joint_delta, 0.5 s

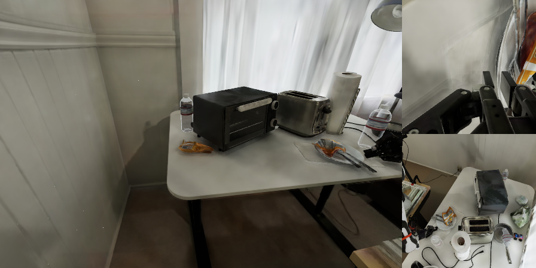R joints -11 33 -28 -143 85 107 -88, 368 -85 27, 43 72 -54, 22 49 84, 16. Camera -81 684 413, 87 -17 -46, -19 -98 0

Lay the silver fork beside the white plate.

R650235471340411822605499
